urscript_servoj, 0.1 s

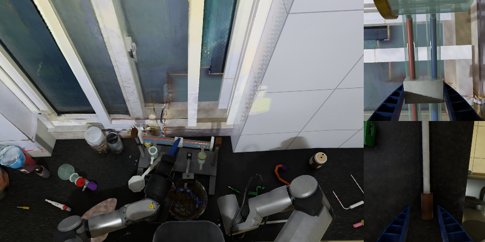R joints -80 -60 109 -132 125 -71 -85, 211 -234 29, 3 -24 -97, -99 -10 -1, 39. L joints -36 39 -63 -112 -52 51 88, 492 4 242, 92 -39 1, 1 0 -100, 52. Camera 45 -24 1316, 45 1 -89, -1 -100 -2
servoj([-1.4024, -1.0523, 1.8959, -2.3028, 2.1796, -1.2399, -1.4852]) # right
rq_move(158) # right
servoj([-0.6285, 0.6841, -1.0920, -1.9488, -0.9141, 0.8954, 1.5371]) # left
rq_move(125) # left

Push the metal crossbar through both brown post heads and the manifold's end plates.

servoj([-1.3818, -1.0485, 1.9017, -2.2856, 2.1880, -1.2335, -1.4882]) # right
rq_move(156) # right
rq_move(226) # left
